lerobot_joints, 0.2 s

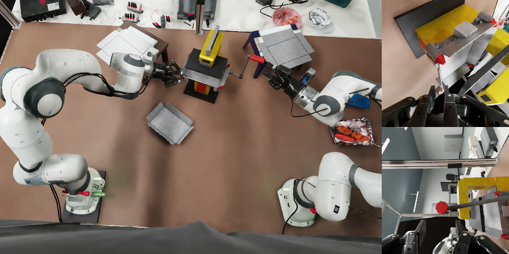R joints -104 46 116 -154 129 151 -89, 481 -298 369, 63 78 0, -1 1 -100, 51. L joints 7 23 -43 -121 -88 148 -4, 510 68 215, 10 -88 -47, 76 -24 61, 18. Camera -145 14 1286, 35 0 -94, 5 -100 2
{"right_j1.pos": -104.2, "right_j2.pos": 46.3, "right_j3.pos": 115.7, "right_j4.pos": -154.3, "right_j5.pos": 129.4, "right_j6.pos": 151.0, "right_j7.pos": -88.7, "right_grip.pos": 58, "left_j1.pos": 7.1, "left_j2.pos": 23.3, "left_j3.pos": -42.5, "left_j4.pos": -120.6, "left_j5.pos": -88.4, "left_j6.pos": 147.6, "left_j7.pos": -4.5, "left_grip.pos": 21}

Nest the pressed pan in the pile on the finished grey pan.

{"right_j1.pos": -108.7, "right_j2.pos": 50.4, "right_j3.pos": 119.8, "right_j4.pos": -158.8, "right_j5.pos": 129.1, "right_j6.pos": 152.9, "right_j7.pos": -89.8, "right_grip.pos": 58, "left_j1.pos": 6.4, "left_j2.pos": 23.8, "left_j3.pos": -42.3, "left_j4.pos": -119.9, "left_j5.pos": -86.8, "left_j6.pos": 148.6, "left_j7.pos": -6.0, "left_grip.pos": 20}
